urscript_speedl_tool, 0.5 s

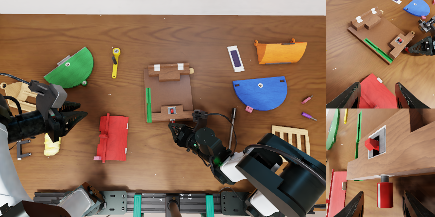R 40 755 187, -63 48 61, 63 78 4, 37. L -223 553 181, 70 55 46, 65 -23 -72, 34. Camera 786, 0 95 32, 100 0 0

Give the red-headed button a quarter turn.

speedl(in_tool([0.001, 0.000, 0.013, 0.00, 0.00, 0.00]), a=5) # right
rq_move(151) # right
speedl(in_tool([0.000, 0.000, 0.000, 0.00, 0.00, 0.00]), a=5) # left
rq_move(161) # left
